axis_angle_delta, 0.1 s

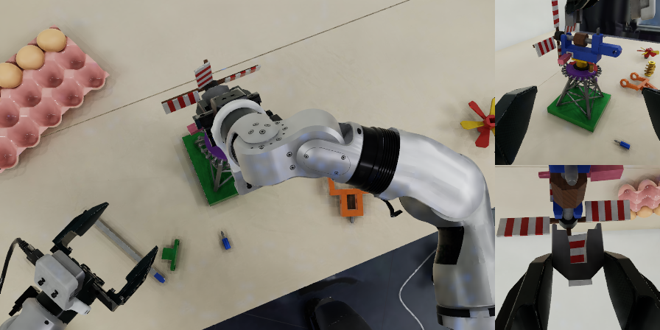R 397 1 233, 70 7 -71, -8 100 2, 35. L 284 162 194, 51 -86 -6, -86 -51 0, 81. Camera 141 53 829, 26 -9 -96, -33 -94 0

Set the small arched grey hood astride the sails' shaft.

right position: 0.6 -0.4 -0.6; rotation: -0.14 -0.55 -0.82 1.1; gripper: 0.0
left position: 0.0 0.0 0.0; rotation: -0.88 0.36 0.31 0.1; gripper: 8.1
